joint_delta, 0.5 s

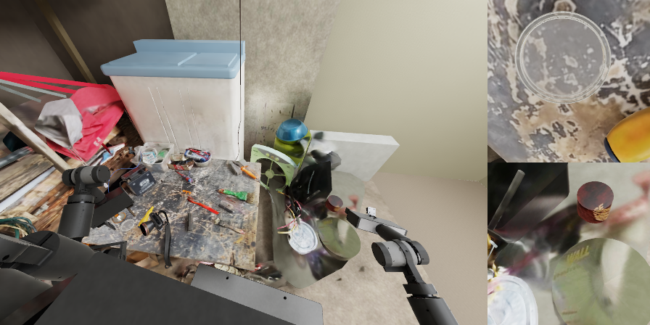R joints 112 -90 74 77 -9 -52 -157, 628 -392 73, 75 1 -66, -3 -100 -4, 86. L joints -93 -76 61 -105 -12 114 -39, 320 636 52, 0 0 -100, 90 -43 0, 77. Torso joints 308. Base. Head 16 44. Camera 147 21 745, 69 19 -70, 27 -96 0

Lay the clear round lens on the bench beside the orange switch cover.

L511489497519510462509501
